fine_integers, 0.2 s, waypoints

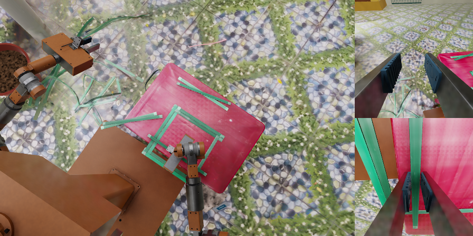R 311 -175 28, 0 0 -100, 100 -4 0, 14. L 486 337 261, 84 -12 -53, -15 -99 -1, 35. Camera 241 -193 1164, 18 10 -98, 53 -85 2
31101,-17503,2768,22597,21740,-13,1381,48579,33676,26129,26886,-2040,14893,3461

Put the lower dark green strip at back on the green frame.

31016,-17545,2055,22590,21764,-21,0,48582,33681,26168,26857,-2030,14917,3397
